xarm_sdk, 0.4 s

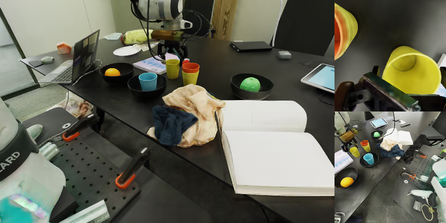R 717 241 70, 1 0 -100, -29 96 0, 88. Camera 47 -307 419, 60 53 -60, 65 -76 -2
arm.set_servo_cartesian([716.7, 241.0, 69.9, -179.8, 0.5, -163.3])
arm.set_gripper_position(845)

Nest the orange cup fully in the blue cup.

arm.set_servo_cartesian([715.0, 237.5, 121.7, -179.9, 0.5, -163.3])
arm.set_gripper_position(850)
